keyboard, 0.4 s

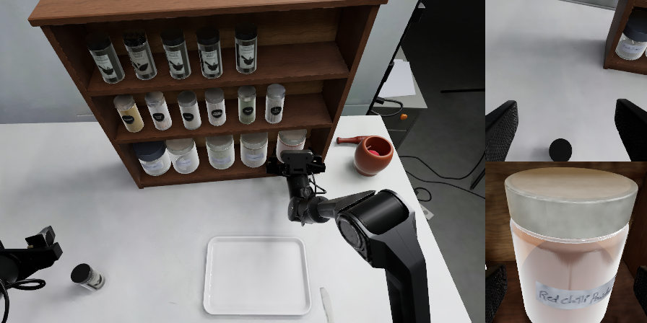R 135 687 526, 0 21 98, 100 -1 0, 96. L -377 465 173, -23 60 77, 96 -1 29, 74. Camera 778, -2 81 58, 100 2 0

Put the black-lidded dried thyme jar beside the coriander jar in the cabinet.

R> r3 s38
